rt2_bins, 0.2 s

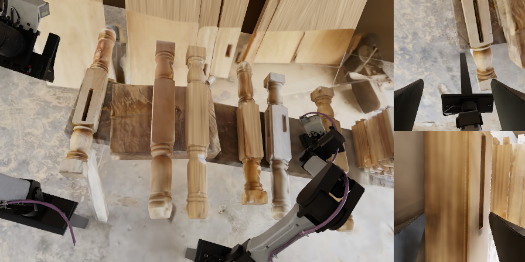R 504 -598 49, 75 -49 -44, 13 -54 83, 81. L 274 351 301, 45 -2 -90, -1 -100 1, 87. Camera -10 -15 850, 44 -8 -90, 25 -95 21

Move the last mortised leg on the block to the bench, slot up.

0 127 134 159 146 126 131 19 128 128 128 128 128 128 0
